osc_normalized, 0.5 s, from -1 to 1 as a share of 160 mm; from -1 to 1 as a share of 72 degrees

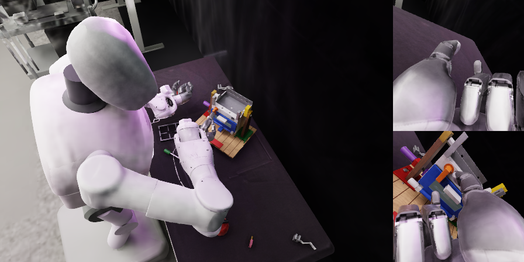R 446 44 160, 60 80 -4, 2 4 100, 39, tips -54 -69 197, -50 -117 197, -27 -77 96, -7 -80 91, 11 -88 81. L 437 348 101, 47 87 15, 88 -46 -14, 40, tips -51 71 195, -51 121 196, -27 77 97, -6 80 92, 12 87 83. Camera 120 -559 1063, 22 52 -83, 92 -40 -1

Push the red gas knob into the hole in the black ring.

[0.000, 0.000, 0.000, 0.000, 0.000, 0.000, 0.11, 0.000, 0.000, 0.000, 0.000, 0.000, 0.000, 0.000, 0.000, 0.000, 0.000, 0.000, 0.000, 0.000, 0.000, 0.000, -0.171, 0.022, -0.197, -0.416, -0.016, 0.251, 0.18, 0.000, 0.000, 0.000, 0.000, 0.000, 0.000, 0.000, 0.000, 0.000, 0.000, 0.000, 0.000, 0.000, 0.000, 0.000]
